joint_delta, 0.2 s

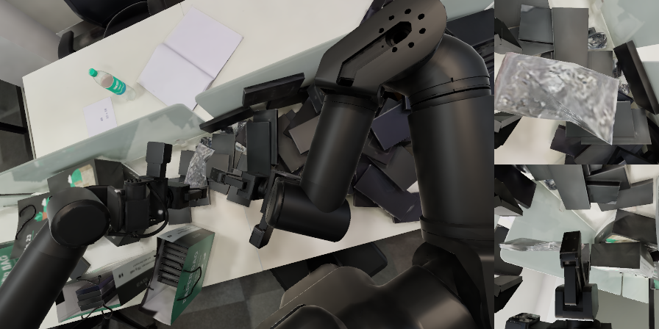R joints -99 -31 114 -155 -57 85 -55, 355 -12 320, 79 50 -35, 21 32 92, 71. L joints 69 141 67 -103 135 61 26, 386 90 269, 0 -23 -97, -70 -69 16, 69. Camera 230 -123 877, 18 9 -98, -61 -77 -18

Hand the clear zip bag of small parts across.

R500500500500500500500499 L498505502500504498503476
